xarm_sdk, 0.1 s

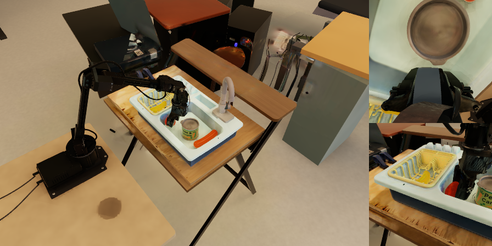R 325 -96 64, -15 8 -99, -87 -48 10, 37. Camera -89 -685 808, 43 54 -73, 78 -62 0
arm.set_servo_cartesian([324.8, -96.4, 63.7, 174.5, 7.9, -61.9])
arm.set_gripper_position(618)

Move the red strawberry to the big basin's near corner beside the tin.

arm.set_servo_cartesian([325.4, -106.4, 93.3, 177.4, 7.7, -55.5])
arm.set_gripper_position(0)
